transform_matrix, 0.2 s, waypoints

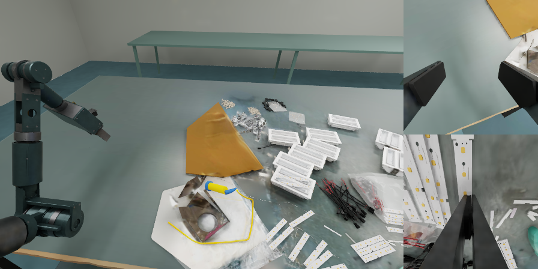R 429 -711 14, 1 0 -100, -99 17 -1, 0. L 640 373 272, 38 -20 -90, -48 -88 0, 72. Base. Camera 102 1 682, 79 1 -61, 1 -100 0
right matrix: -0.167 -0.986 0.007 0.429 -0.986 0.167 0.001 -0.711 -0.002 -0.007 -1.000 0.014; gripper: 0.000
left matrix: 0.795 -0.476 0.377 0.640 -0.431 -0.879 -0.203 0.373 0.428 -0.001 -0.904 0.272; gripper: 0.072
base: 0.000 0.000 0.000

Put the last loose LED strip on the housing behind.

right matrix: -0.173 -0.985 -0.005 0.427 -0.985 0.173 0.001 -0.710 0.000 0.005 -1.000 0.014
left matrix: 0.794 -0.476 0.380 0.640 -0.433 -0.880 -0.197 0.374 0.427 -0.008 -0.904 0.272; gripper: 0.071
